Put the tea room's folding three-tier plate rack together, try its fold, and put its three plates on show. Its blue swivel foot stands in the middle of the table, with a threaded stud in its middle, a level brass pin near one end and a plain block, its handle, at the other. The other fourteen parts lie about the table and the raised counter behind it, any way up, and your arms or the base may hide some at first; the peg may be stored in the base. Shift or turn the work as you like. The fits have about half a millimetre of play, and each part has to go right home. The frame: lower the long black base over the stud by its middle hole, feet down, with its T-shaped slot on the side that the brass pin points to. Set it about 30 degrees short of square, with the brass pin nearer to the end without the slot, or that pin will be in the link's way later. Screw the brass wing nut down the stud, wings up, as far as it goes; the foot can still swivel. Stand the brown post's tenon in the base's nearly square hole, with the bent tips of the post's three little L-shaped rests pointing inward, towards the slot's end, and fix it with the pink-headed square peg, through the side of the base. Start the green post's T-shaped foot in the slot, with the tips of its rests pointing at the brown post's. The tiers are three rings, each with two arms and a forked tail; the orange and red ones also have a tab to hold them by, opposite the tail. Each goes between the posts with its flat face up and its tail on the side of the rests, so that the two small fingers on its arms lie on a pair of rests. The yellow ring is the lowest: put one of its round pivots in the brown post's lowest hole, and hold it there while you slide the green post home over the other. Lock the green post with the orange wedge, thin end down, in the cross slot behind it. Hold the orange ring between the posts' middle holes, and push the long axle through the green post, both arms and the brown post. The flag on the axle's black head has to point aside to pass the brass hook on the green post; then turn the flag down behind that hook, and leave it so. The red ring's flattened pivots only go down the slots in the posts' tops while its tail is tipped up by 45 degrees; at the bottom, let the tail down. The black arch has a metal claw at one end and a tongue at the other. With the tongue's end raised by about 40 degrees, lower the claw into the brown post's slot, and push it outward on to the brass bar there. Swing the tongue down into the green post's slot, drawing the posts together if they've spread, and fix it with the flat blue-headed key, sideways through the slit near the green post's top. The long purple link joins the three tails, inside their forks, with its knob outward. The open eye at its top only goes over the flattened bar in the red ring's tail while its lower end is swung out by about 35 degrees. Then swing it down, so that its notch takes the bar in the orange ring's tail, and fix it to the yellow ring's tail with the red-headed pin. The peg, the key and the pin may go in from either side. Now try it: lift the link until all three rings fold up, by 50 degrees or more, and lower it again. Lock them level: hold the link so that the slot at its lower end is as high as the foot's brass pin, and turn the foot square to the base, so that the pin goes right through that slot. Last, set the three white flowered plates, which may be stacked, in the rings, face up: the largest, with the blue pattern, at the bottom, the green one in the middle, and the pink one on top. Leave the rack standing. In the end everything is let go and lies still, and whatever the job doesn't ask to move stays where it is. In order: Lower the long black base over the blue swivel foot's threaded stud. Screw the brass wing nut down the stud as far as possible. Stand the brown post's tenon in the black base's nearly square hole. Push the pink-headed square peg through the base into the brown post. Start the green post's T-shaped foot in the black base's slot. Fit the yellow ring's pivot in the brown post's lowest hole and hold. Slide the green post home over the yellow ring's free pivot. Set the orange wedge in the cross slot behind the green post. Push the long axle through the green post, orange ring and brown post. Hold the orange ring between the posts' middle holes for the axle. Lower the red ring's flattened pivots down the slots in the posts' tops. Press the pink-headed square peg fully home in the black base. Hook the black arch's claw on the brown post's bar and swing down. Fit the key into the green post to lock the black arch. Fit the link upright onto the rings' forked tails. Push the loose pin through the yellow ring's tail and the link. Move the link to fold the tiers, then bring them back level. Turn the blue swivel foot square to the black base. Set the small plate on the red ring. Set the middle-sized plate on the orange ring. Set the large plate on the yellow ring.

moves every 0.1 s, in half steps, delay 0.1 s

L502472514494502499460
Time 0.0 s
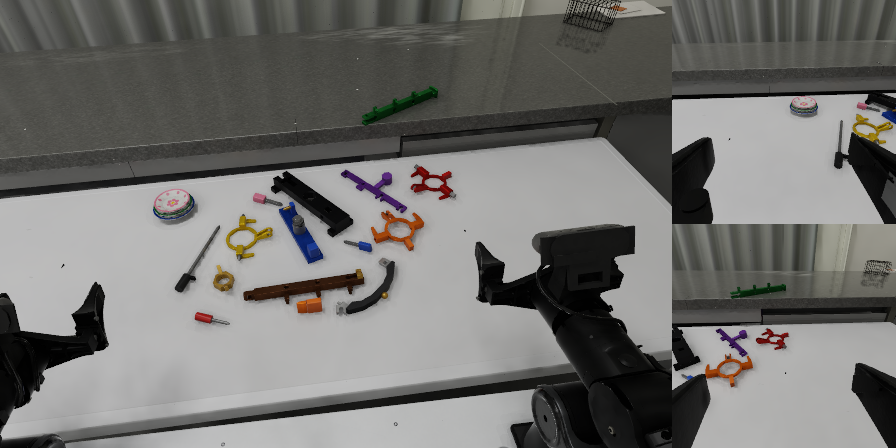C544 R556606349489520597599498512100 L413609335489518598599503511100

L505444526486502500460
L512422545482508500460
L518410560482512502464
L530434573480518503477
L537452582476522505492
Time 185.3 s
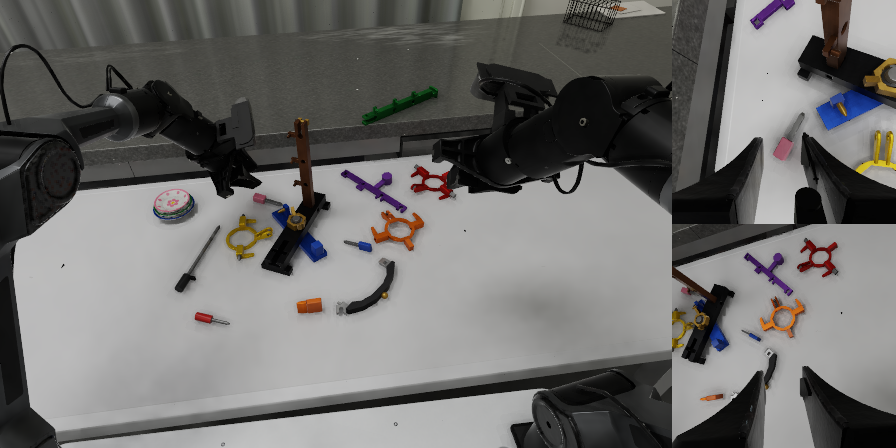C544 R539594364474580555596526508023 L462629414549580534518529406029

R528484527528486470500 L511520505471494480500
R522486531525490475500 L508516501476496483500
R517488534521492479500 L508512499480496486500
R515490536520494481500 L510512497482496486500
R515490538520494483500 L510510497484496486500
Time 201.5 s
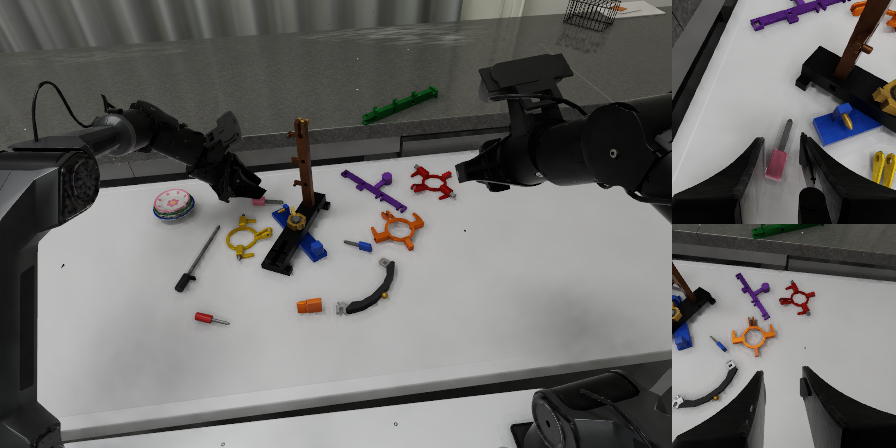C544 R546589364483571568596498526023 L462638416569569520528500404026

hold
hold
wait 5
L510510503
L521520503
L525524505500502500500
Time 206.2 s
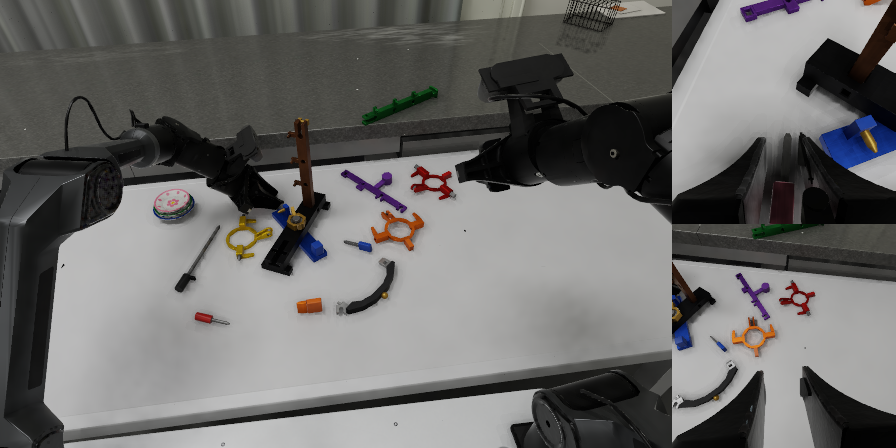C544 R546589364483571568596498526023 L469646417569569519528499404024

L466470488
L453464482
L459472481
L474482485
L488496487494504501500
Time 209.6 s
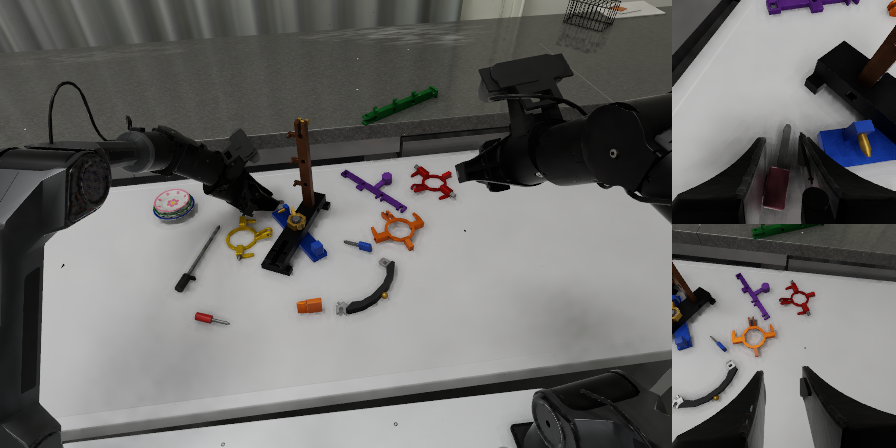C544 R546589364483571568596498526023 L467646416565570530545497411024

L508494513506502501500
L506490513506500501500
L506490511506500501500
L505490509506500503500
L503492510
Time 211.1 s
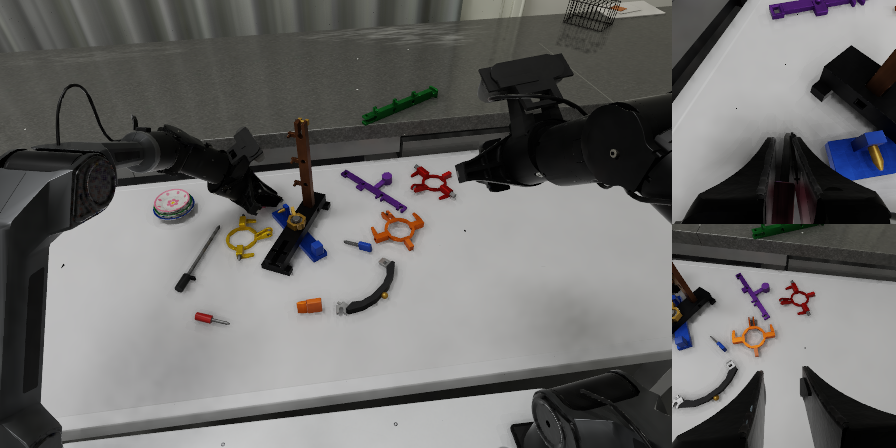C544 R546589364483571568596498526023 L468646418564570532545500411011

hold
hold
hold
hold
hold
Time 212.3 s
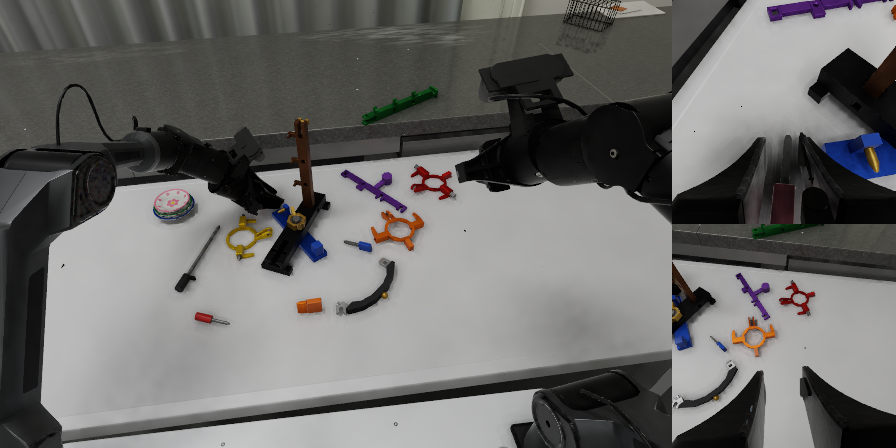C544 R546589364483571568596498526023 L469646418565569532545499411024

hold
hold
hold
L487490496
L479480491500500500500
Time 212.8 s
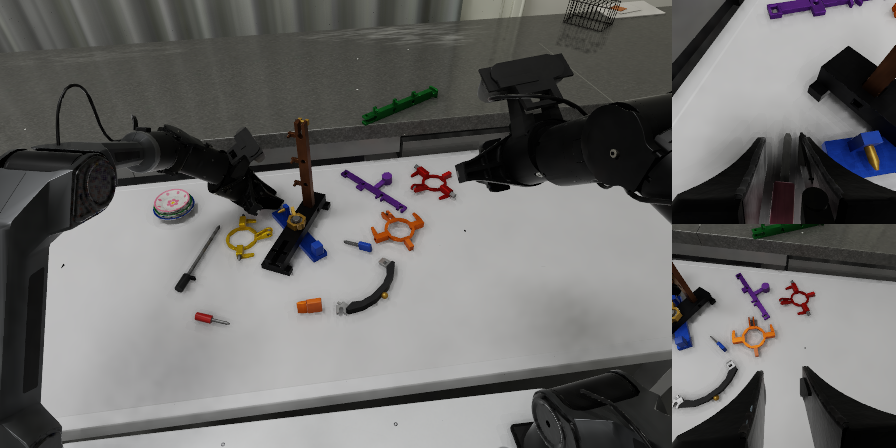C544 R546589364483571568596498526023 L468646417564570531545499411024

L468462484502504498500
L457448481502506498500
L469446492504522499500
L486450504504536499500
L498474502502538500500
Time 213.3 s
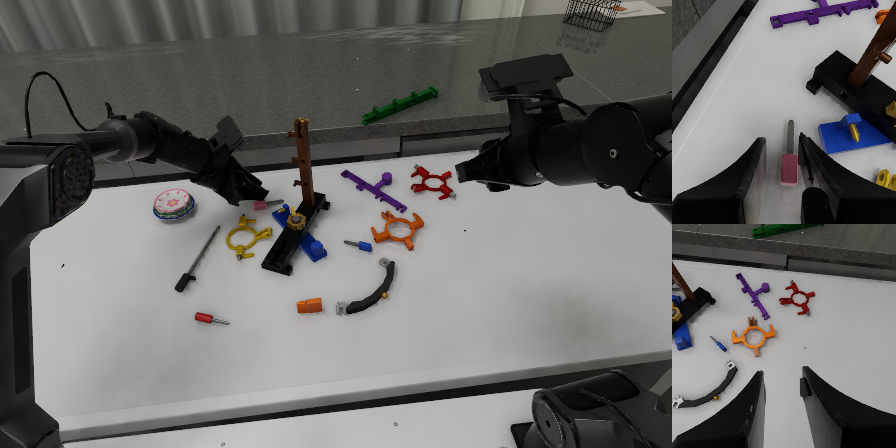C544 R546589364483571568596498526023 L462638417566569530540501408024

L501502492496530501500
L500522486492524501500
L500526488494522501500
L501518490496518499500
L501510494498512498500
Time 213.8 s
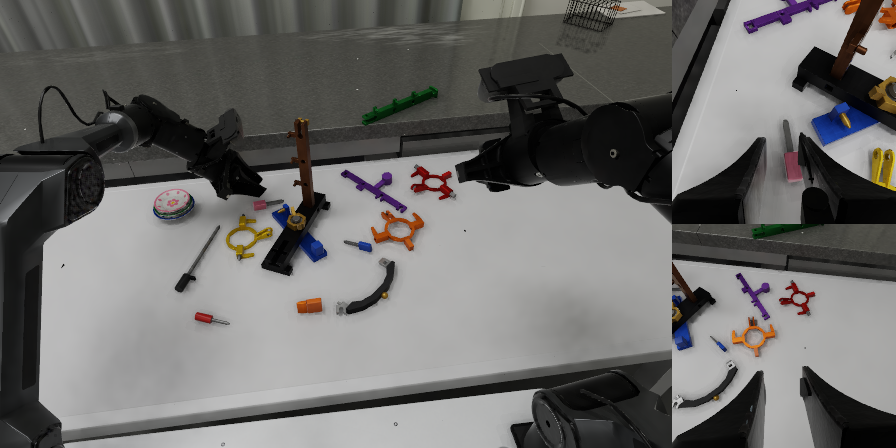C544 R546589364483571568596498526023 L462638416570570515521500402024

L501504496498506496500
L504500498
L501500496
L503500496
L503500496
L503498496
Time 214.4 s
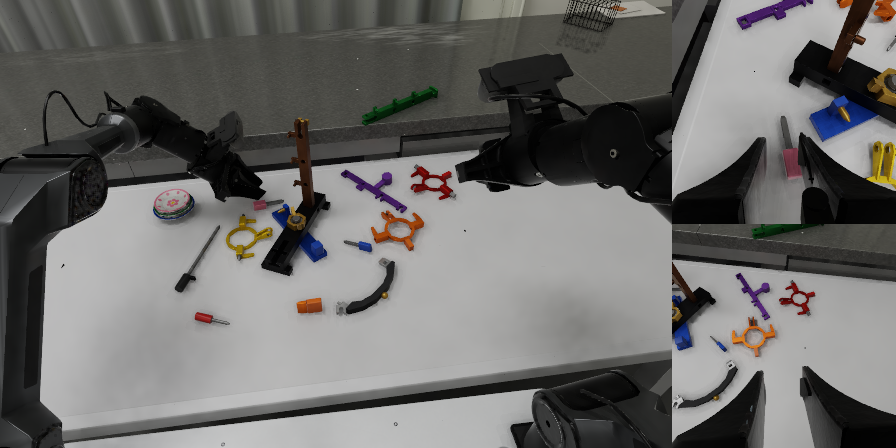C544 R546589364483571568596498526023 L462639416570570513519500402024

L503498496
L505496495
L505496493
L505498493
L503498492
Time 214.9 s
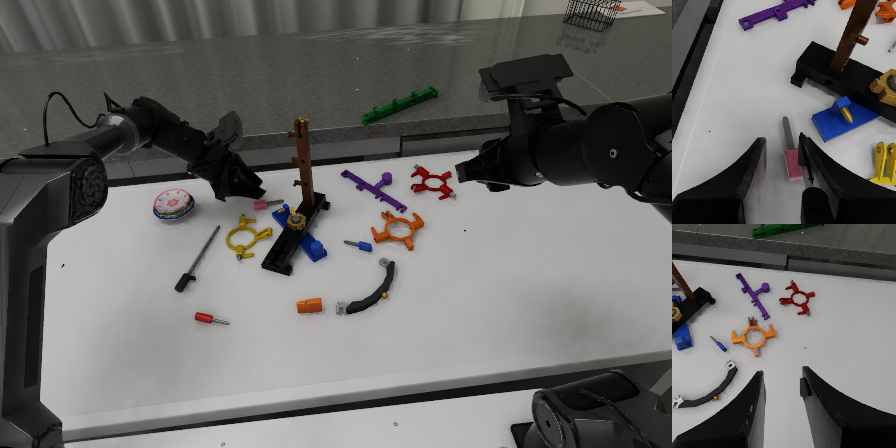C544 R546589364483571568596498526023 L462639417570570514520500402024

L503498492
L509504491498494500496
L513508488498484500500
L513510494500474500500
L513510510506464501500
L513514524508470503500
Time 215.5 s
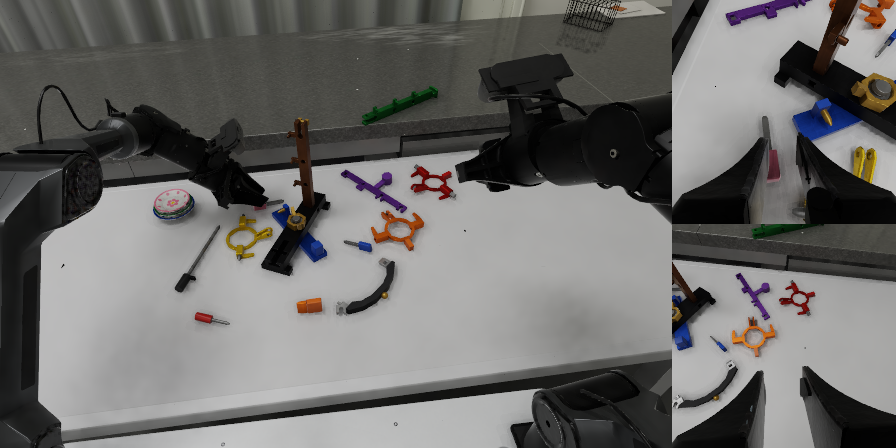C544 R546589364483571568596498526023 L464640412571569515526494404021

L512518531509480505500
L508520531509486507500
L506524529507488507500
L502522528507488507500
L502520528507488507500
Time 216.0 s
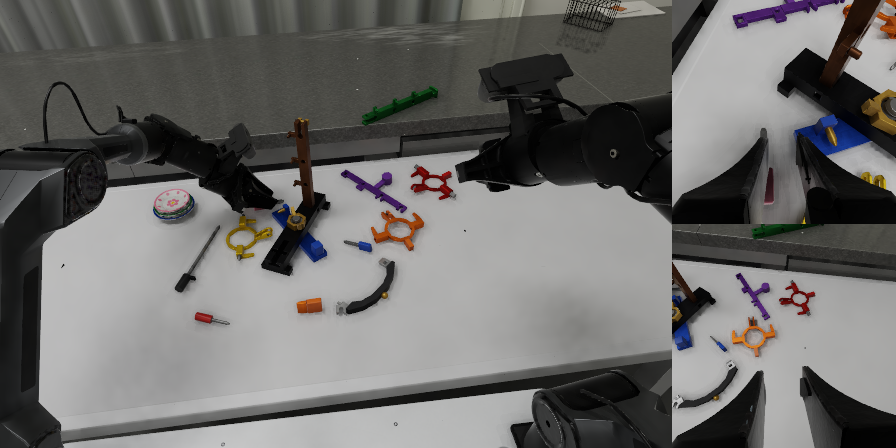C544 R546589364483571568596498526023 L468642412570568519530495405021

L502518530509488505500
L504520530509488505500
L502518530509490507500
L498514529509490507500
L493510527509490507500
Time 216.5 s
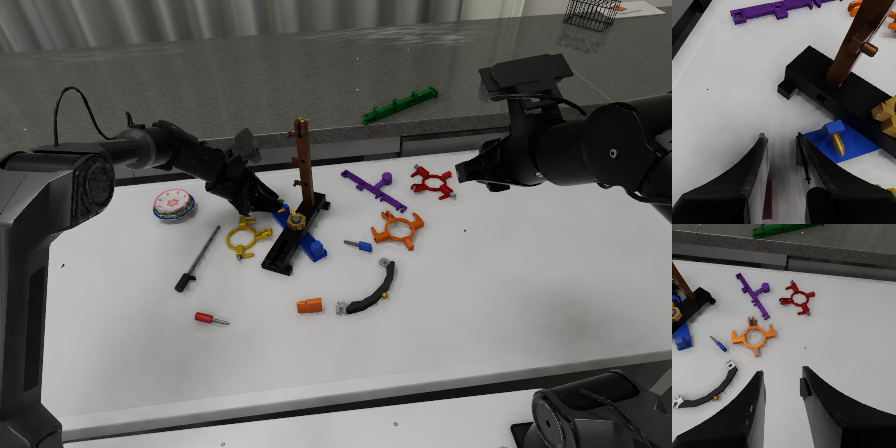C544 R546589364483571568596498526023 L470645413571568519531494405021

L491508527509490507500
L491508525507490507500
L491508525507490507500
L491508521507492507500
L492506515505494505500
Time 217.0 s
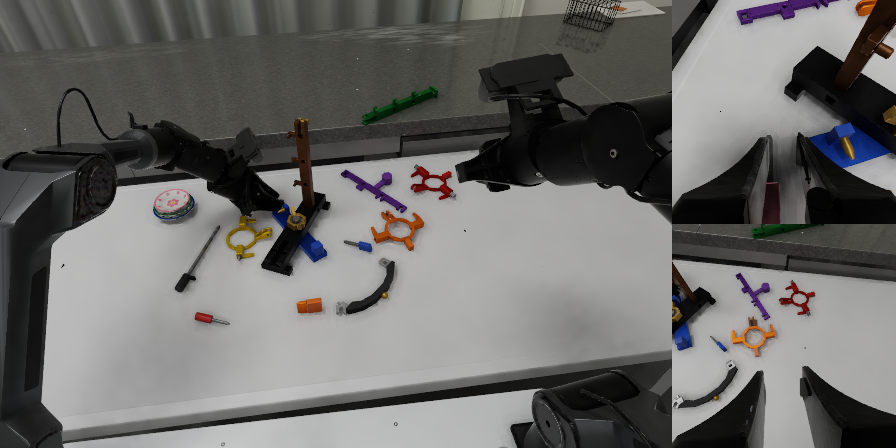C544 R546589364483571568596498526023 L470645415570569522533496406021

L495502511502496504500
L497502504
hold
hold
hold
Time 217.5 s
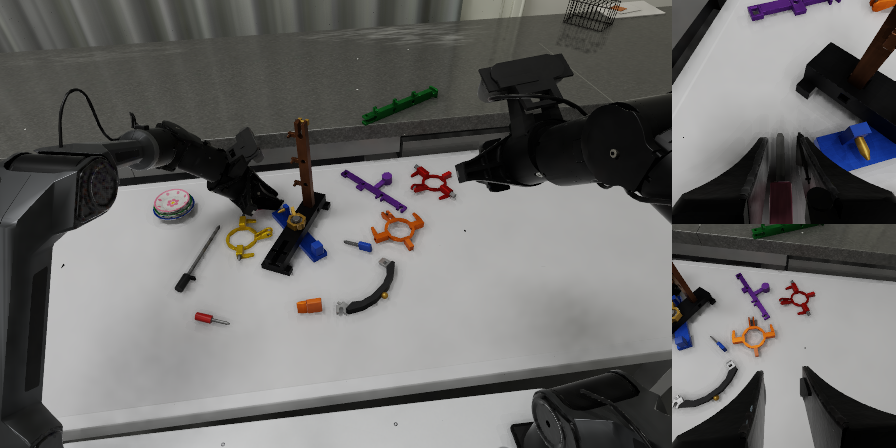C544 R546589364483571568596498526023 L469646416568569524535498406021

L500498500500500500478
L500498500500500500478
L500500500500500500492
L500504498
hold
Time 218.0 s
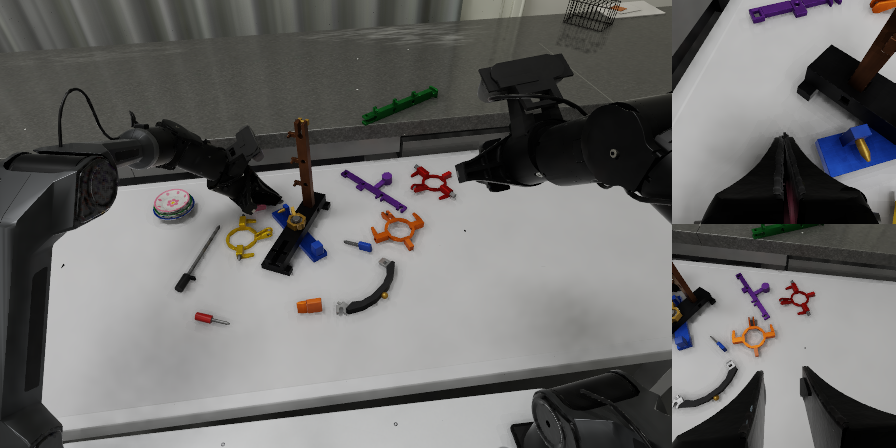C544 R546589364483571568596498526023 L469646417568569525535499406000

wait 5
L500502498500500500520
L500502498500500500520
L500502498500500500513
hold
hold
hold
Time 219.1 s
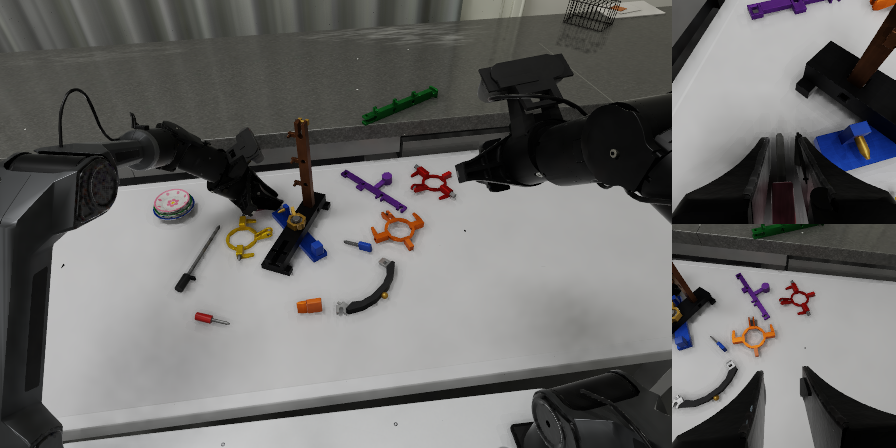C544 R546589364483571568596498526023 L469646416567570524535498406019

hold
hold
L490488497
L479478493
L464460487498502500500
L451444482498502502500
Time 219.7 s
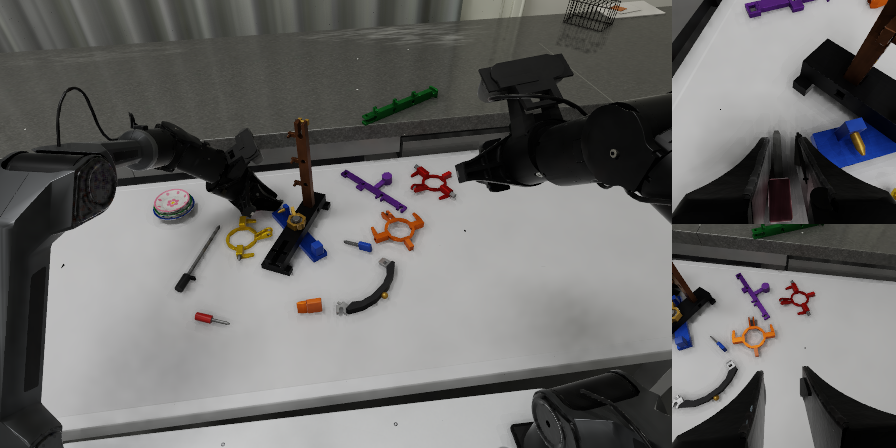C544 R546589364483571568596498526023 L468645415567570524535498406019

L455442478492504515500
L464450474485506528500
L473474481486504530500
L482492486489500526500
L485504492493498521500
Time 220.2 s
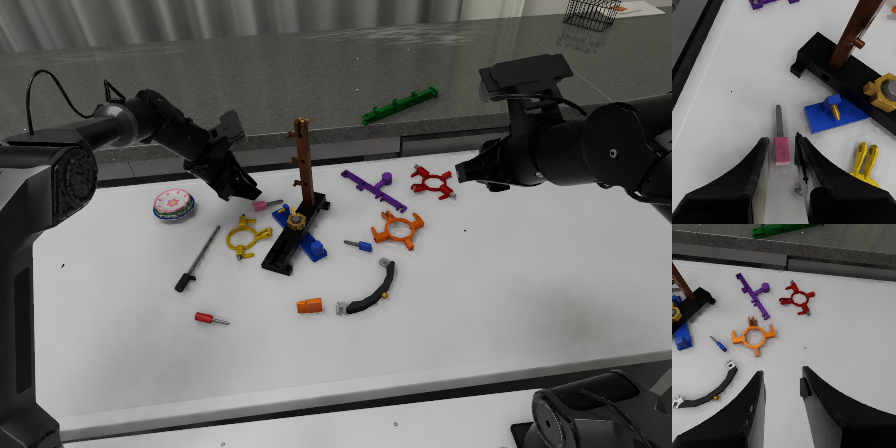C544 R546589364483571568596498526023 L460637413558579519534498406019

L484508498494496519500
L484504502496496515500
L488502502497498510500
L492504501499498506500
L494504503
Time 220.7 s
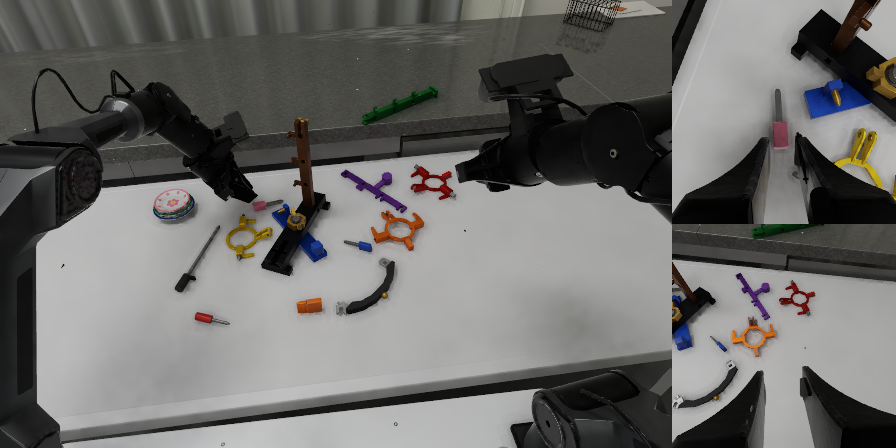C544 R546589364483571568596498526023 L458638412550585517535498406019

L496502502
L496502502
L494504503
L496502502
L497502504
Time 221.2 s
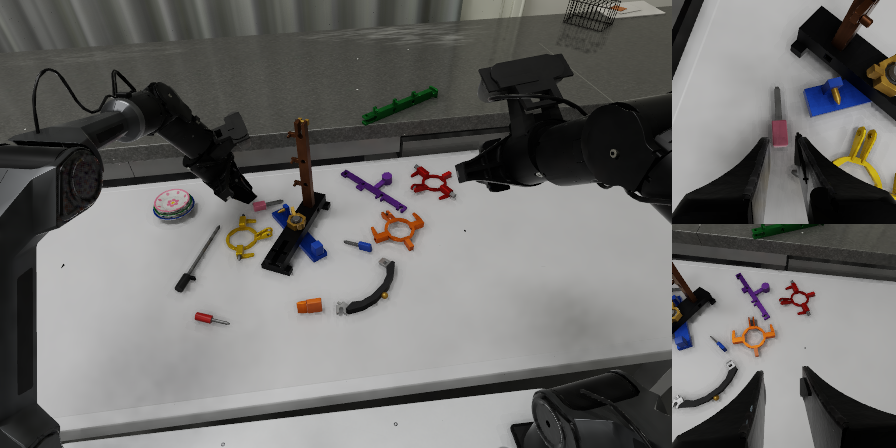C544 R546589364483571568596498526023 L458638412549585517535498406019

hold
hold
hold
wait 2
L506512503500498500508
L513522506500494500508
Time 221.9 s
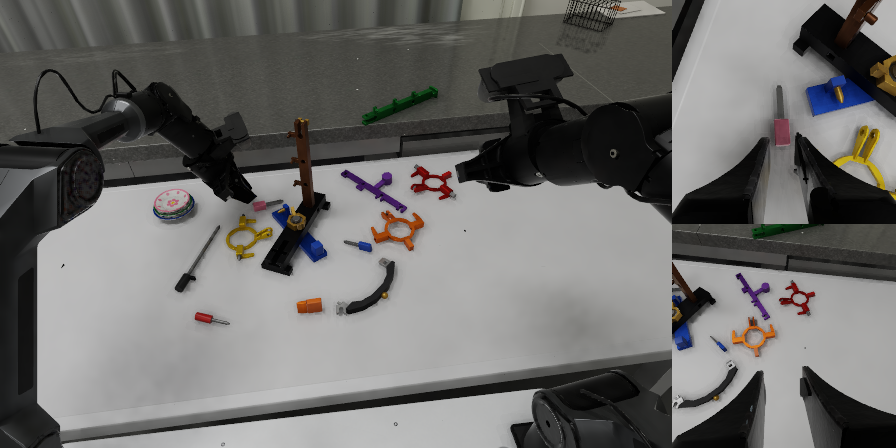C544 R546589364483571568596498526023 L458638412549586517535498406023

L515528508500494500500
L515528510502492500500
L511524509502492500500
L509520507502492500500
L509518505500494500500
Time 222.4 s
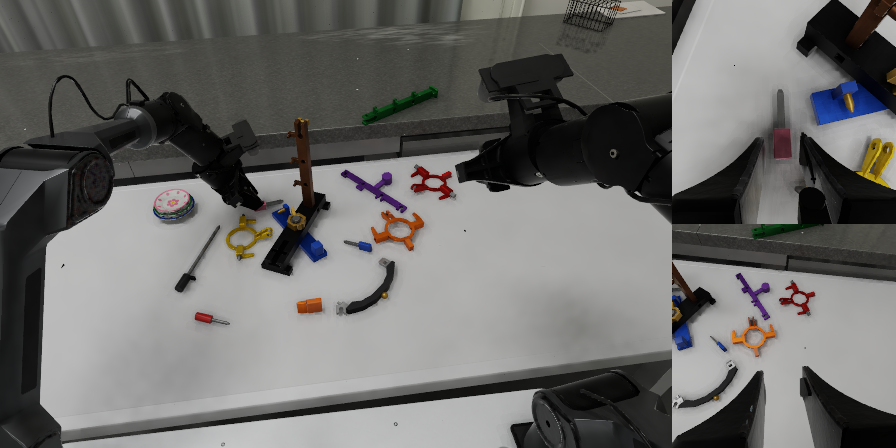C544 R546589364483571568596498526023 L460643413548586518538499408026

L509518505500494500500
L509518505500494500500
L507514505
L503508506
L501504504
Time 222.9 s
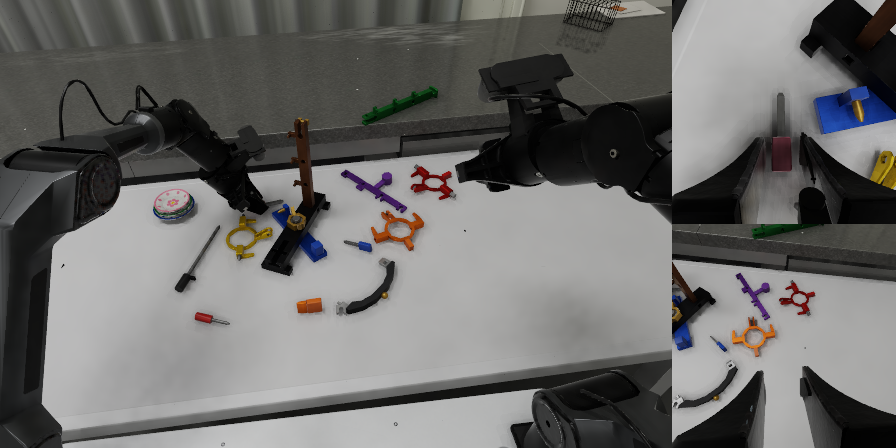C544 R546589364483571568596498526023 L462646413547586519540498408026

hold
hold
hold
hold
hold
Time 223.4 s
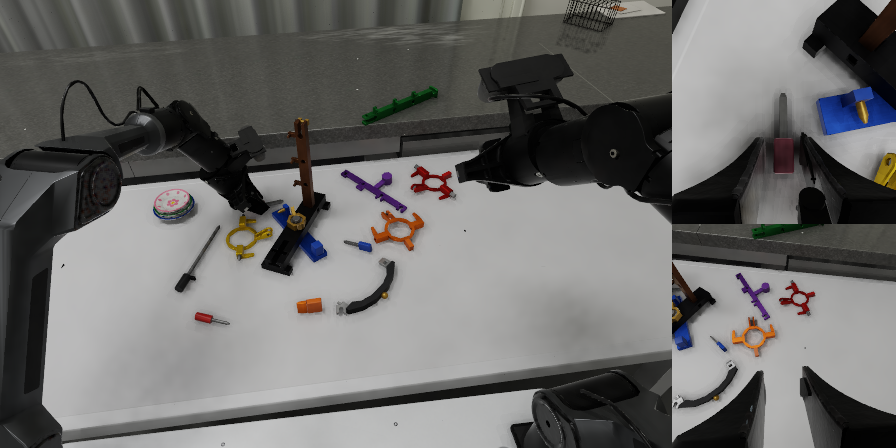C544 R546589364483571568596498526023 L462646414547586520541499409026

hold
hold
L502500500502500500473
L502498500502500500473
L502496500502500500487
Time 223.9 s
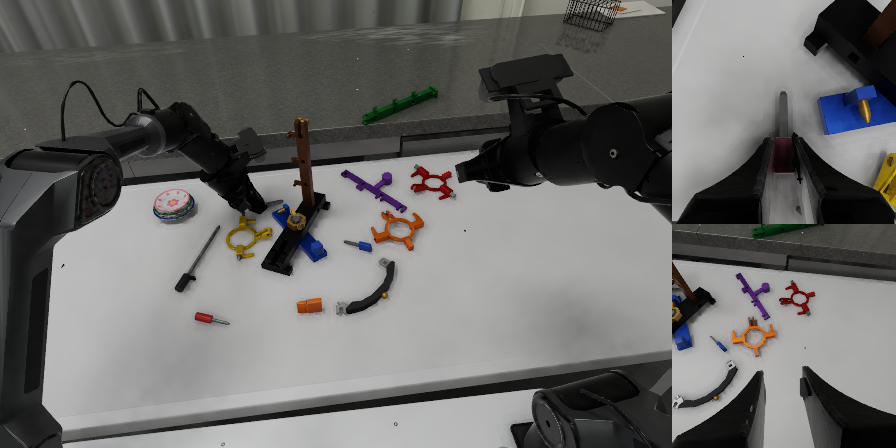C544 R546589364483571568596498526023 L462647414547586520541499409013

L500496500500500500487
L500496500500500500487
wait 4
L500474500
L502452498500502498490
L501420490501502504490
L498400482501500510490
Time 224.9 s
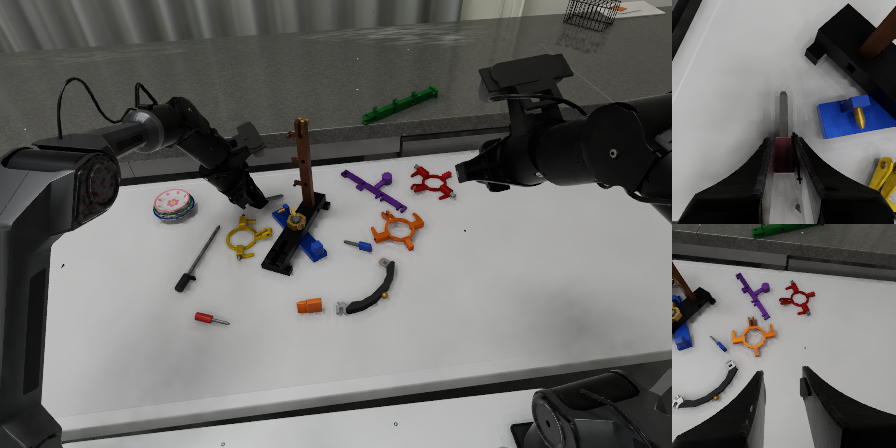C544 R546589364483571568596498526023 L462642414547586521542499409013

L491390465505494524490
L487388449509488535490
L481392444515482540490
L472400441519478540490
L469406446523474535490
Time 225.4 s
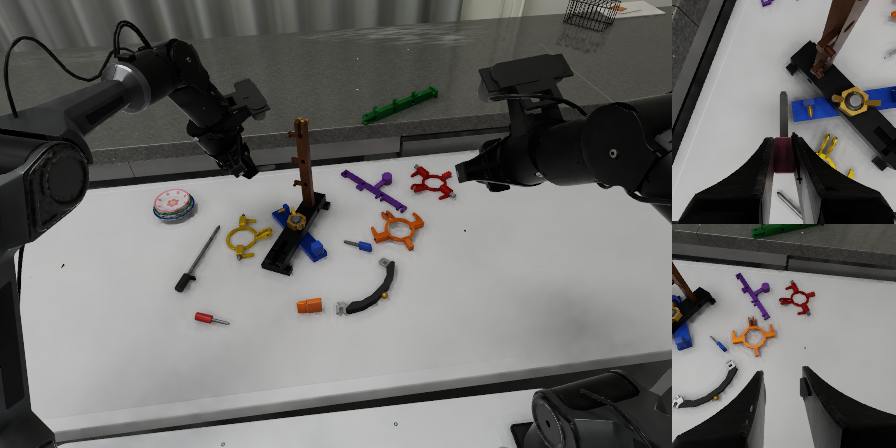C544 R546589364483571568596498526023 L462617405530591528546512412013

L468408454528470531490
L483424462527464519490
L500440468523458509490
L522468481516456496490
L537492489511458489490
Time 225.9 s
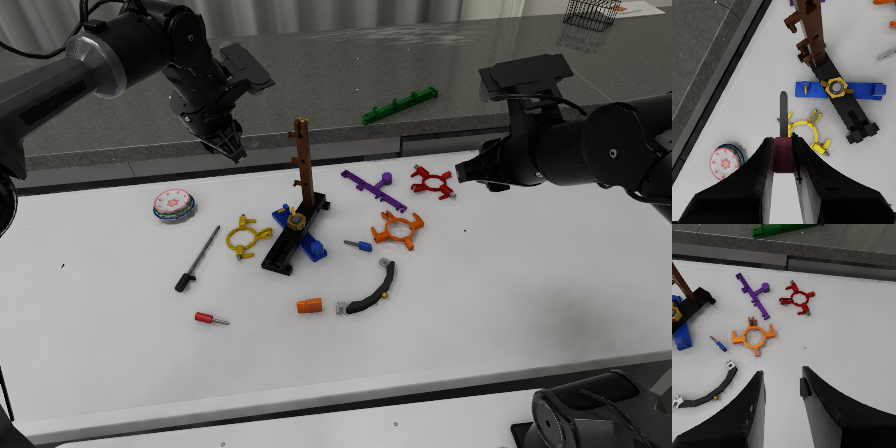C544 R546589364483571568596498526023 L462597391511588546565529430013

L546516494502460484490
L552530499495462480490
L559540502491464479490
L563548506489466479490
L567554503485466480490
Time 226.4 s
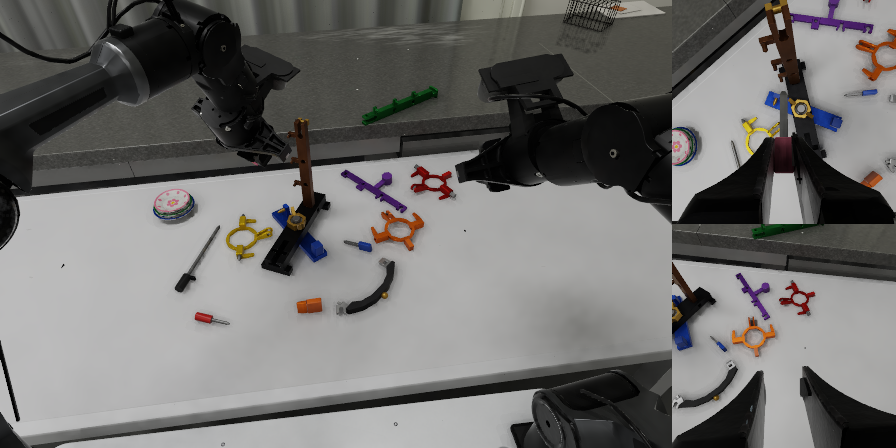C544 R546589364483571568596498526023 L475600385514589544586512450013

L571558503483466480490
L548544510491478489490
L545546508489478489490
L551550503486474488490
L541544507489480491490
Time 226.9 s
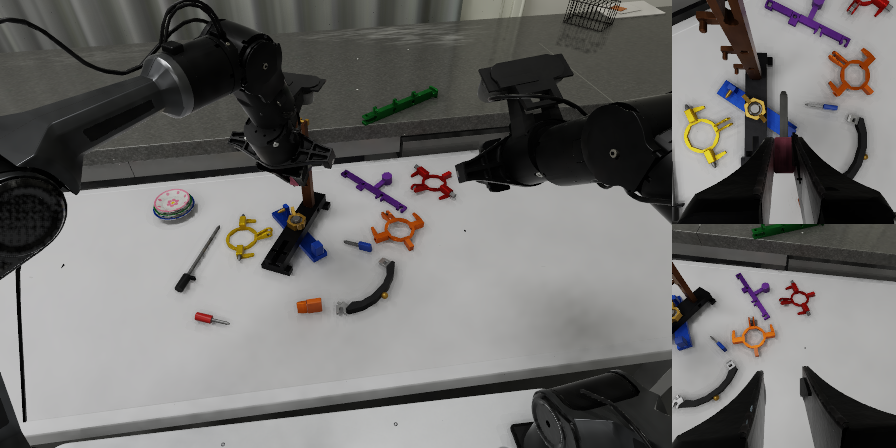C544 R546589364483571568596498526023 L487607382519591536594493467013

L545550504487476494490
L551556503487474492490
L541548505489478495490
L543554506489474495490
L550560512490472497490
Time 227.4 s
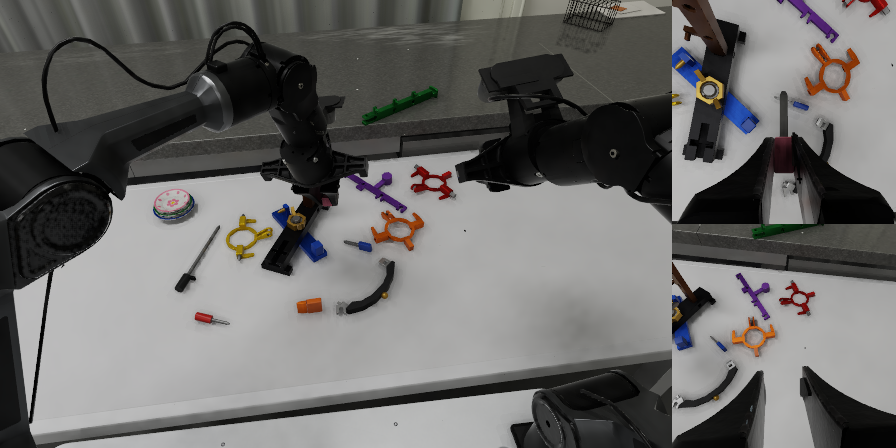C544 R546589364483571568596498526023 L497614379521593529597483483013

L542556513492474499490
L534564528501474504490
L526570545507474511490
L521568556514476514490
L506560574525484519490
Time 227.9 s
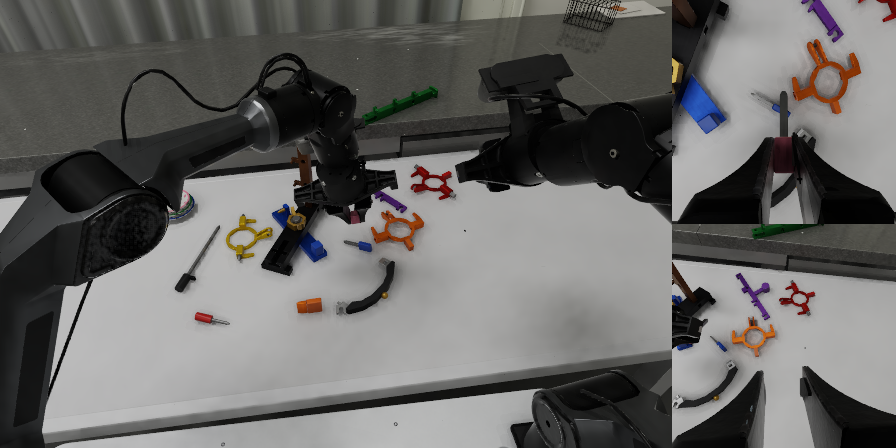C544 R546589364483571568596498526023 L507625380517595527598481503014

L489548590534492526490
L483530585533496524490
L482526581533498522490
L485524573531500520490
L487522568531502518490
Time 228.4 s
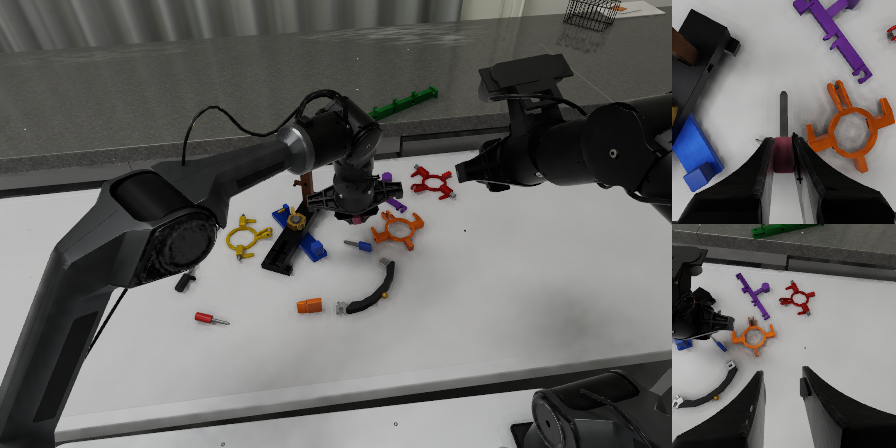C544 R546589364483571568596498526023 L506635391504592540599492508014

L488518562528504516490
L490516548522504513490
L493512537517504510490
L492510529515504508490
L493508527515504508490
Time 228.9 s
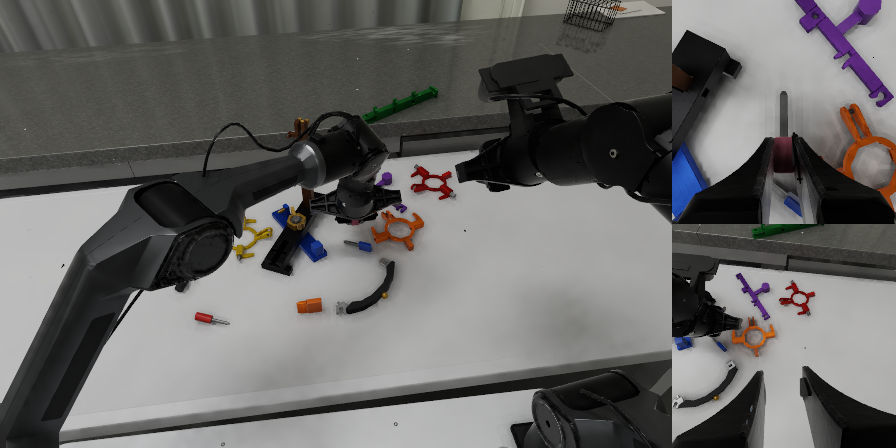C544 R546589364483571568596498526023 L506640396499589546600497509014

L491512525513506508490
L489514526513506508490
L489516524513506508490
L487510524511504511490
L487504524511504511490
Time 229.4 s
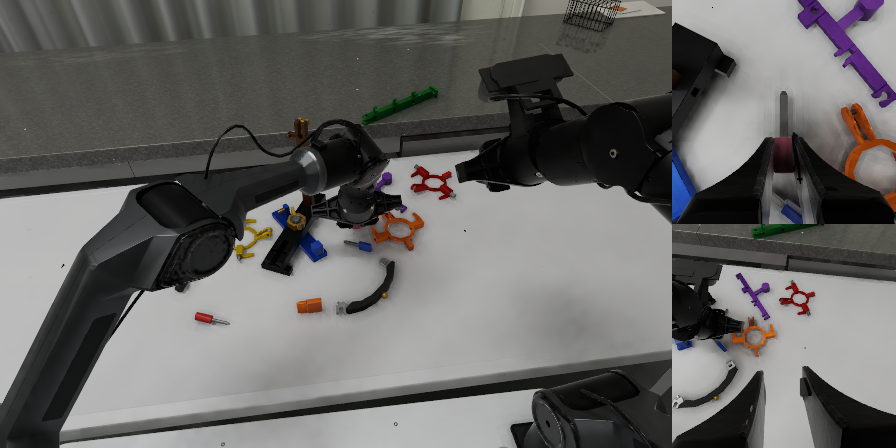C544 R546589364483571568596498526023 L506643397500588547600496508014

L489498524511504511490
L489492526513504508490
L489492526513506508490
L487492524513506508490
L491494521511504509490
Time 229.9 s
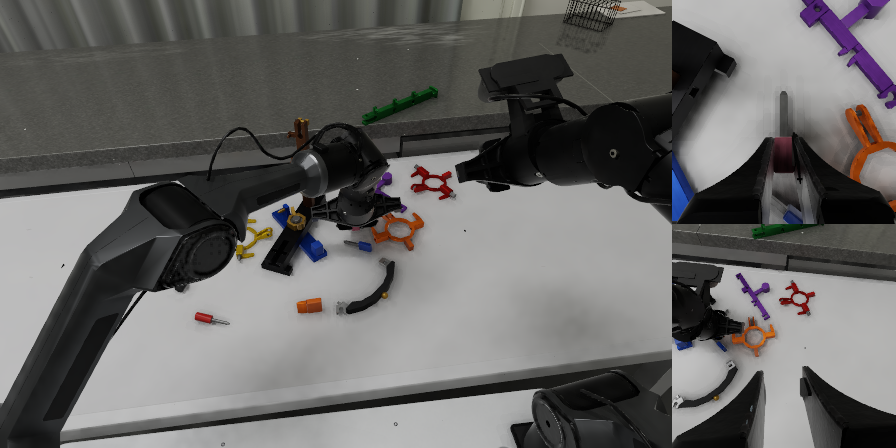C544 R546589364483571568596498526023 L506644398499588548600497508014

L492496515507504507490
L495498509
L497498504
L499496504
hold
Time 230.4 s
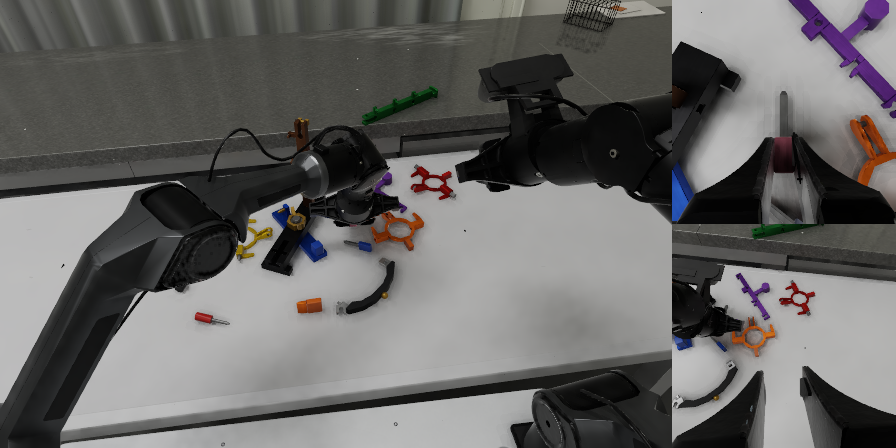C544 R546589364483571568596498526023 L505644399497586551600500506014

hold
hold
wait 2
L498508500
L496512501500498500490
L496518501
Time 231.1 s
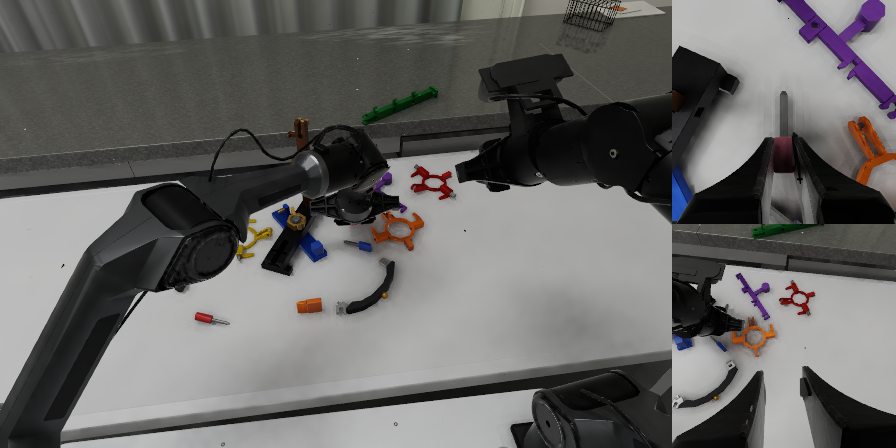C544 R546589364483571568596498526023 L505644400497586552600500505014

L496520502500496498490
L496520502
L496516501
L498510500
L498508500
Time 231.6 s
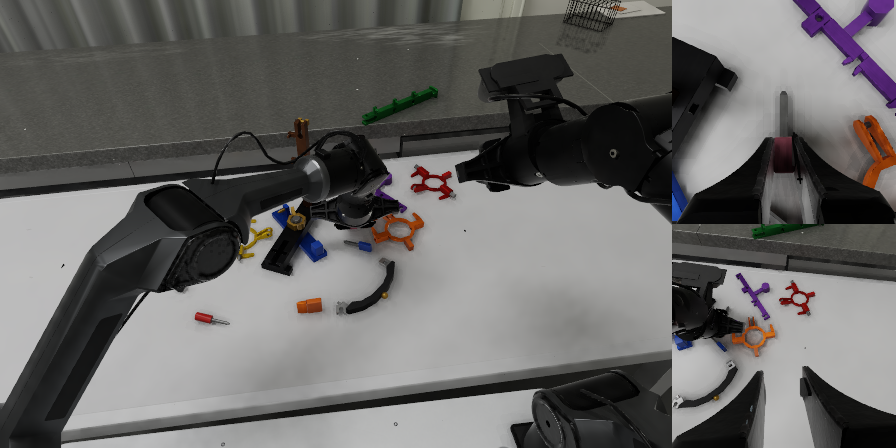C544 R546589364483571568596498526023 L505646400497586552600500506014

L498506500
L498506500
L498506500
L498504498
hold
hold
